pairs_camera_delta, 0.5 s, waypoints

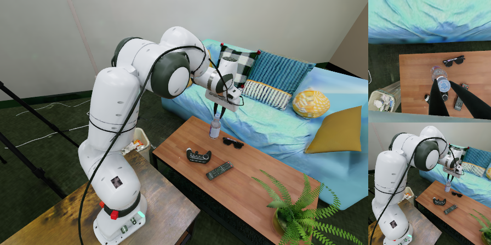R 202 -38 974, 0 71 71, 73 48 -48, 32. Camera 873, 2 -71 -70

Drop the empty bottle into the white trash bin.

position x=-83 y=-44 z=-19 rotation rx=-0.4 ry=-2.7 rz=-1.1 grip=-32
